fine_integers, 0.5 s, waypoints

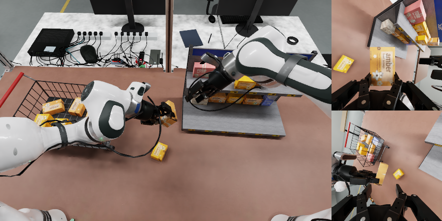R 438 -90 398, -14 63 -77, 38 -68 -63, 68. L 392 8 323, 17 -68 -71, 16 -70 70, 58. Camera -6 10 1011, 54 1 -84, 2 -100 0
43776,-9006,39823,-23842,-5393,24,6770,39157,805,32319,23518,2668,1206,5789

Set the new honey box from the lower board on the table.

46113,-5611,38533,-23406,-2660,1655,6832,39220,570,32349,23396,2912,1447,1786
